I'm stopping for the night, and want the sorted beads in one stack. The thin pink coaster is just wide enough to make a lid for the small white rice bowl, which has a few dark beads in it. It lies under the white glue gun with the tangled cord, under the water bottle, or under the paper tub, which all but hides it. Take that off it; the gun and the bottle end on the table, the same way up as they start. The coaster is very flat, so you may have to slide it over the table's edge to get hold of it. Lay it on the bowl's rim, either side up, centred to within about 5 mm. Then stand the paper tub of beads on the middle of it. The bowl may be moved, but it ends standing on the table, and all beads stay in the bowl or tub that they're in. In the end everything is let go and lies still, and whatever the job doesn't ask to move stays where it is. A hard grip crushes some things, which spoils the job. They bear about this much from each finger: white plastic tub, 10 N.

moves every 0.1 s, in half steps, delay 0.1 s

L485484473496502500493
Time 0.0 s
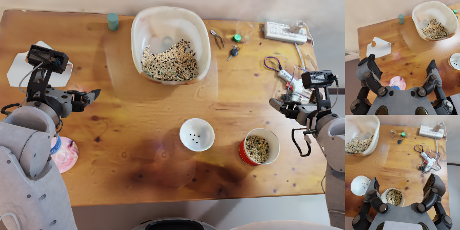C568 R609666332486561578598500518121e626657211 L463657327517557580598501480121e482653211

L473468447494502502493
L452456422492502506486
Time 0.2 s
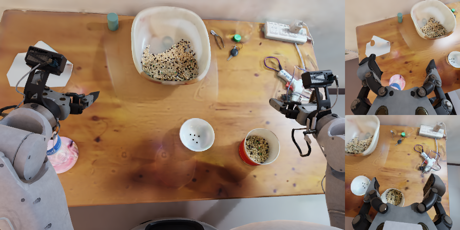C568 R609666332486561578598500518121e626657211 L461654322518559579598500478115e479653209

L447456405490504503489e413470430
L437474397490504505483e413458404
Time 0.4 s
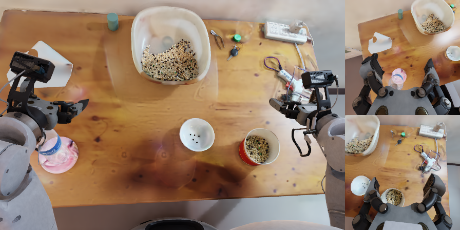C568 R609666332486561578598500518121e626657211 L456649313520561576597498476105e473650203

L435502389486504507488
L443520397486504505485
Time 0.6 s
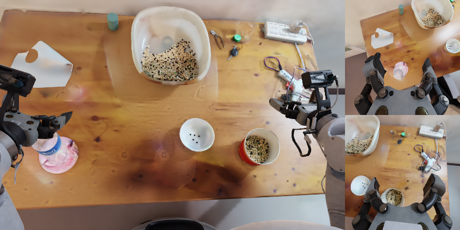C568 R609666332486561578598500518121e626657211 L450649301520566573597499474095e467647194

L448524409490502505490e475452407
L460524428492500502490e474448415
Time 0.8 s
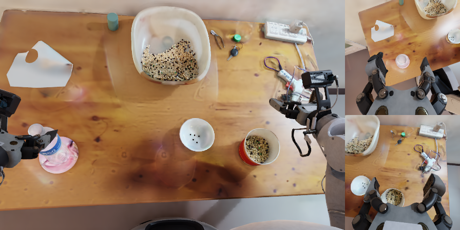C568 R609666332486561578598500518121e626657211 L446651293520567571596500473086e464642186

L467524440490502502494
L484512469494502502500
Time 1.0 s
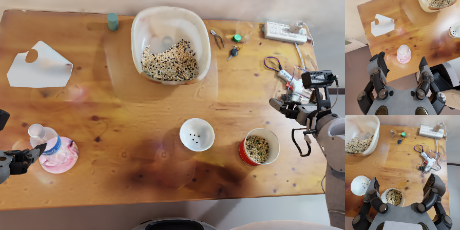C568 R609666332486561578598500518121e626657211 L442653286521570569596500472081e463639179

L493504490e495488486
Le494492492
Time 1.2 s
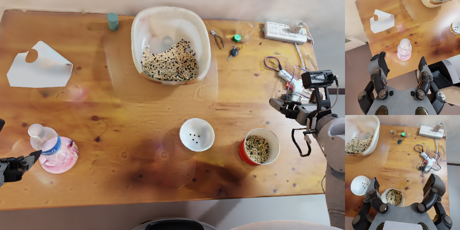C568 R609666332486561578598500518121e626657211 L442654285520571568596500472080e462637178

hold
hold
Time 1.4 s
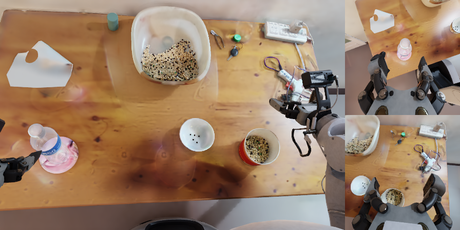C568 R609666332486561578598500518121e626657211 L442654285520571568596500472080e462637177

hold
L511520523500498500493
L522538547500498500493
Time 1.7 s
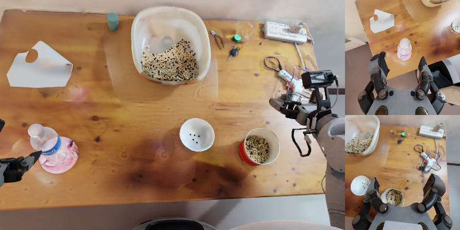C568 R609666332486561578598500518121e626657211 L441655287518571568596501473078e462638179

L530540550502502498489e485500515
L524534541502502498492e480492509
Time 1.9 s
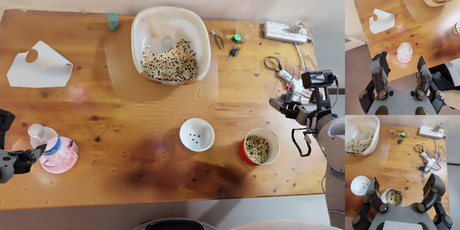C568 R609666332486561578598500518121e626657211 L444659293519570569596501473071e462638180

L515538529496502500487
L513532529498502498491
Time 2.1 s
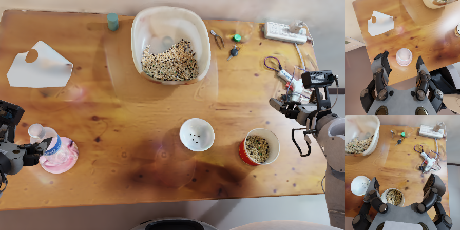C568 R609666332486561578598500518121e626657211 L446663295519571568596500473064e460638182

L509516518500500498495
L506506506
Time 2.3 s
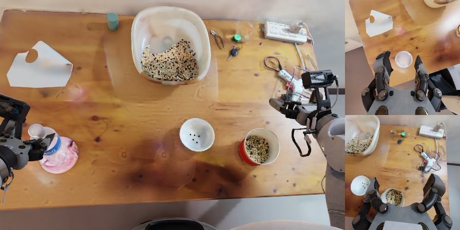C568 R609666332486561578598500518121e626657211 L446665297520571568596500472059e460639183

L502500502500500500460
L500500502500500500460
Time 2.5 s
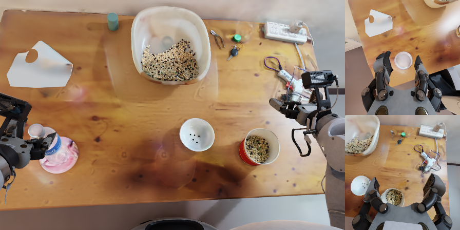C568 R609666332486561578598500518121e626657211 L447665297520571568596500473046e460639183

L502500500500500500470
L500500500500500500482
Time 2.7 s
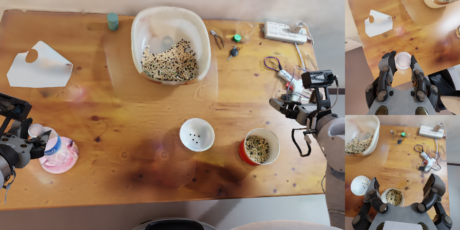C568 R609666332486561578598500518121e626657211 L447665298520571568596500473034e460639183

L500500500500500500482
L500500500500500500482
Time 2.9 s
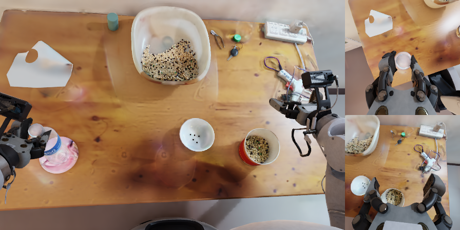C568 R609666332486561578598500518121e626657211 L447665298520571568596500473034e460639184

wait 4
L491476514
L481452525500498500490
L451456564504492502490
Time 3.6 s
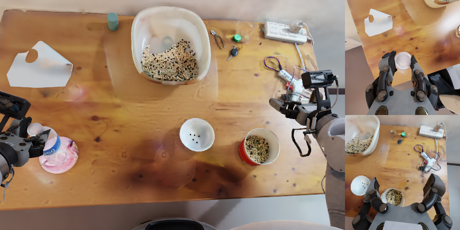C568 R609666332486561578598500518121e626657211 L445662299520572567596499473034e457639187

L425478590504486502490e438484575
L419492602502486500490e438478585
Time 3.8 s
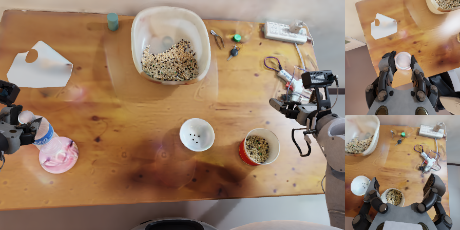C568 R609666332486561578598500518121e626657211 L437660308515571568598499479034e451637194

L421492602502488500490
L425492596502488500490
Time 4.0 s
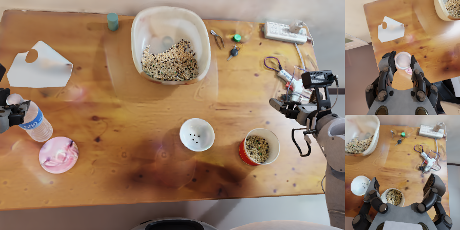C568 R609666332486561578598500518121e626657211 L429660318512572569599499483034e446635203

L431490591504488500490
L453506564504492500490
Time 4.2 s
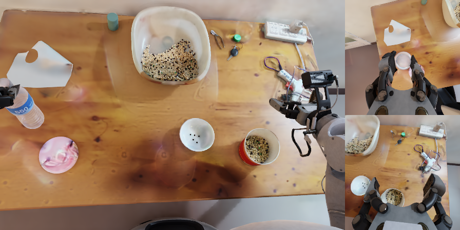C568 R609666332486561578598500518121e626657211 L422660327509571569599500487034e443633211

L472520541
L489526517
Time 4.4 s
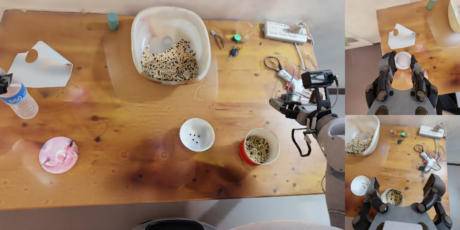C568 R609666332486561578598500518121e626657211 L419663331508571570599500489034e442633215

L496520506
L500508504
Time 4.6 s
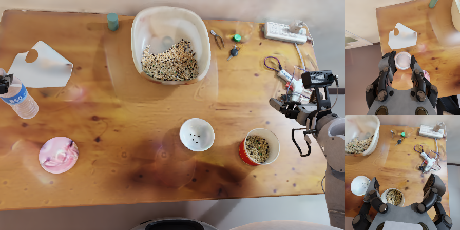C568 R609666332486561578598500518121e626657211 L418665332508571570599500489034e442633216

hold
L502498502500498500540
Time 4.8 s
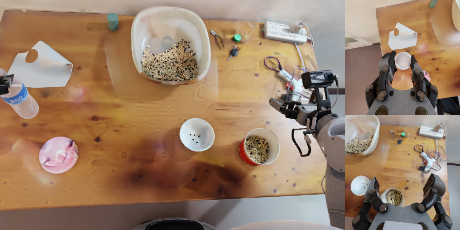C568 R609666332486561578598500518121e626657211 L418666332508571570599500489034e443633216

L502498500500498500540
L502498500500500500537
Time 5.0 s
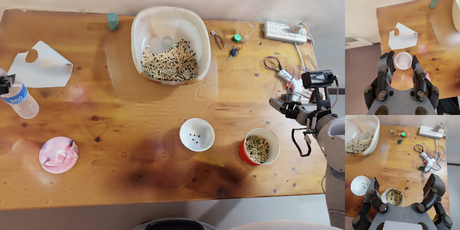C568 R609666332486561578598500518121e626657211 L419665332508571570599500490062e443633216

L500500500500500500518
L500500500500500500506
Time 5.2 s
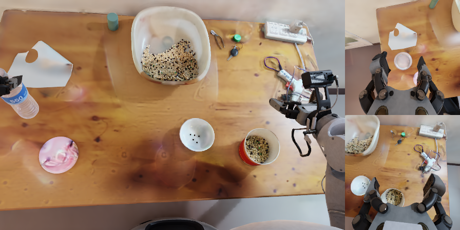C568 R609666332486561578598500518121e626657211 L419665332508571570599500489079e443633216

hold
hold
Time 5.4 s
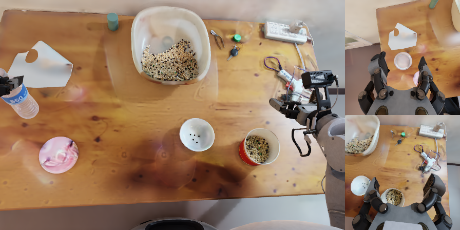C568 R609666332486561578598500518121e626657211 L419665332508571570599500489080e443633215

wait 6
L497480480
L494460458
L499456440496502504500
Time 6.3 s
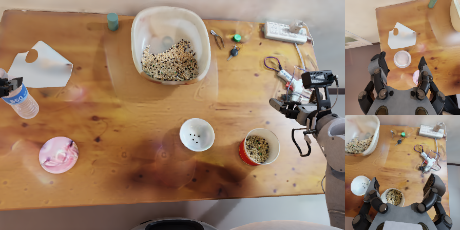C568 R609666332486561578598500518121e626657211 L419662328508571570599499489080e442633212

L510466428492504506500
L534504420480510509510
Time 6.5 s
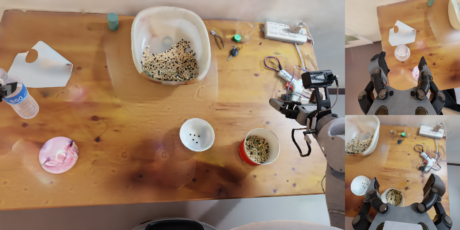C568 R609666332486561578598500518121e626657211 L420658321508573568599500488080e442632207

L550538416467514510510
L560562425463516510513e476464459
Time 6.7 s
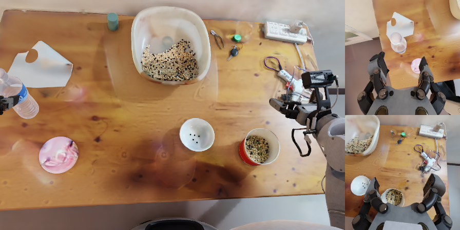C568 R609666332486561578598500518121e626657211 L424662312508581558599502483089e441630203

L559574435463516512508e470456468
L555592441459520514513
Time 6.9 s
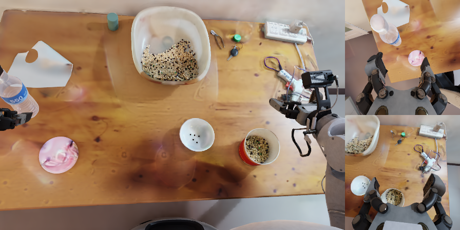C568 R609666332486561578598500518121e626657211 L430669306507588547597504478096e438627200

L552598453459520514509
L546600464461518512512e470466541
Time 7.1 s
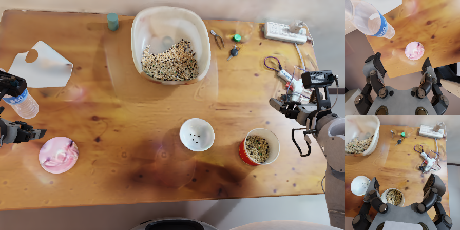C568 R609666332486561578598500518121e626657211 L435679300505594533595505471104e436624202

L543602472463518512508e473470557
L533596474465516512511
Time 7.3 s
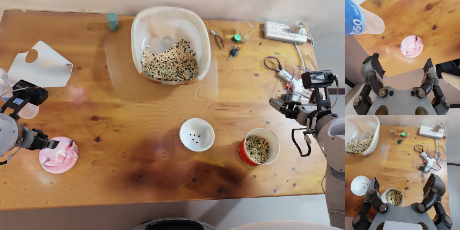C568 R609666332486561578598500518121e626657211 L440689297503598520593504464111e434622207

L533586480470514509507
L529564487478510505507e508510548
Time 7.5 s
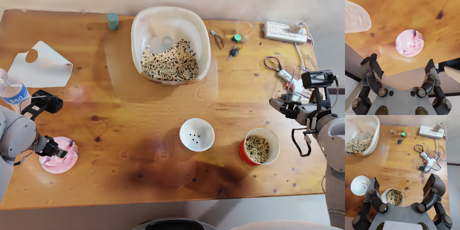C568 R609666332486561578598500518121e626657211 L442699294500600508591503459117e434623212

L524548491484508505500e500498542
L506524496492506504500
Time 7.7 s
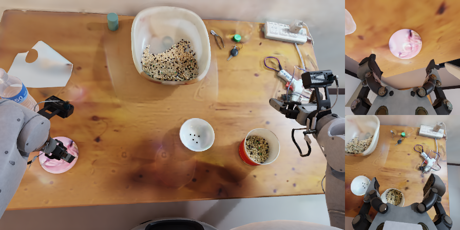C568 R609666332486561578598500518121e626657211 L445704293499600502590502457120e435624216

L502506500
hold
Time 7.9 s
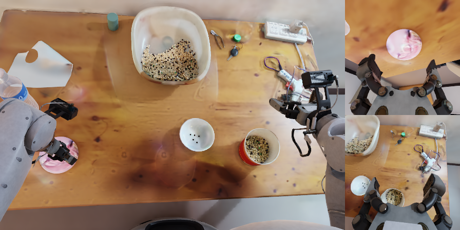C568 R609666332486561578598500518121e626657211 L445705293498600501590502456120e435624217

hold
hold
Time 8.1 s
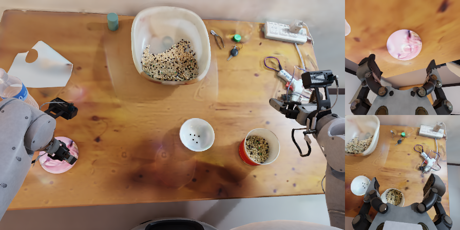C568 R609666332486561578598500518121e626657211 L445705293498600501590502456120e435624217

hold
L500522498
L502544498
L502550494
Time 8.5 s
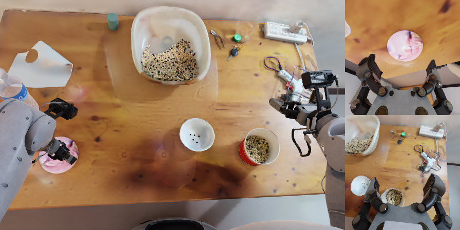C568 R609666332486561578598500518121e626657211 L445709293498600502590502456120e436625217

L502544494e502502510
L502532498e497494512
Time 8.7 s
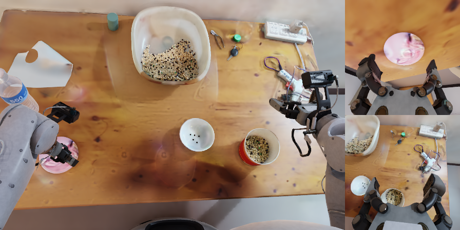C568 R609666332486561578598500518121e626657211 L446713293499600502590502456120e436626218

L498522498
L498516500
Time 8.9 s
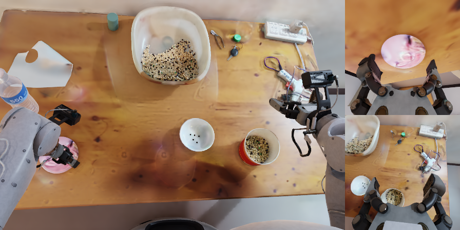C568 R609666332486561578598500518121e626657211 L446716293498600501590502456120e436625219

L500516500
L502510500
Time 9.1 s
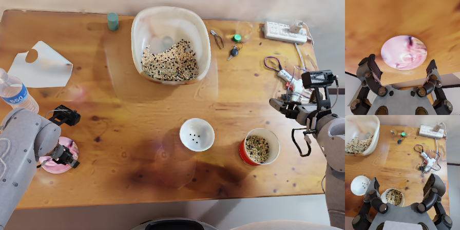C568 R609666332486561578598500518121e626657211 L445717293498600501590502456120e437626219

L502504500
L500500500500500500494
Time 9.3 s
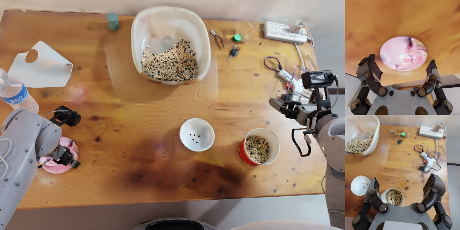C568 R609666332486561578598500518121e626657211 L445717293498600501590502456120e437626219

L500502500500500500494
L500502500500500500488
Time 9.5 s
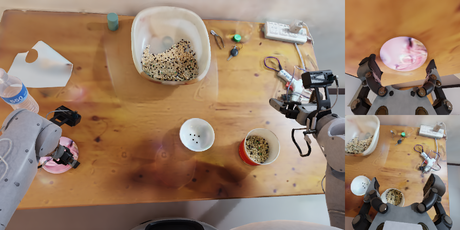C568 R609666332486561578598500518121e626657211 L445718293498600501590502456115e437626219

L500500500500500500488
L500500500500500500488
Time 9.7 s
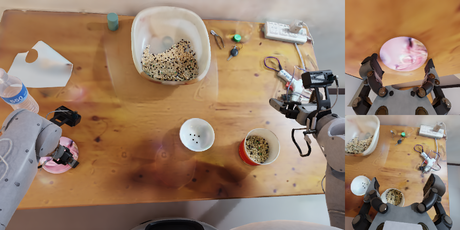C568 R609666332486561578598500518121e626657211 L446718293499600501590502456107e437626219

L500500500500500502491
L498500500500500502494
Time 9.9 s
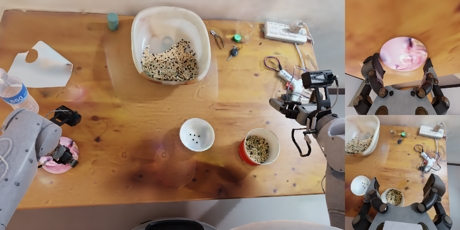C568 R609666332486561578598500518121e626657211 L446717293498600501590502456105e437626219

L500502498500500500494
L500502498500500500494
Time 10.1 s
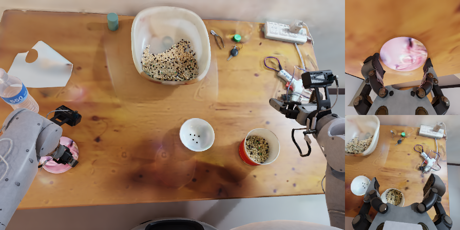C568 R609666332486561578598500518121e626657211 L446717293498600501590502456105e437626220

L500500498500500500504
L500498498
Le492488506
Le492488506
hold
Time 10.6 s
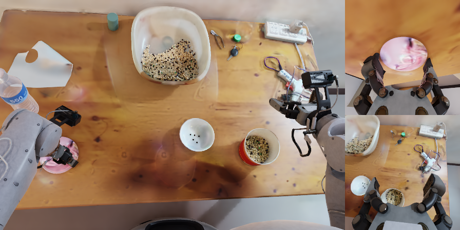C568 R609666332486561578598500518121e626657211 L446717293498600501590502456105e436625220

hold
hold
